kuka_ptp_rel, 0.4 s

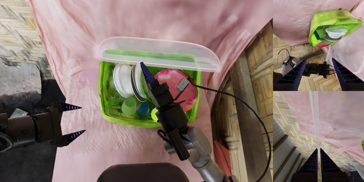R joints -13 -35 19 -138 15 22 37, 454 -73 415, 86 41 29, 33 -3 -94, 10. L joints -3 55 23 -135 103 75 -39, 305 141 288, 31 -75 -58, 94 18 28, 79. Camera 149 14 945, 37 -11 -92, -4 -99 10

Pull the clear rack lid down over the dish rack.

R: PTP_REL {A1 17.96, A2 10.00, A3 2.54, A4 -1.41, A5 10.83, A6 -14.30, A7 -4.87}
R: GRIP(7.1)
L: GRIP(79.7)
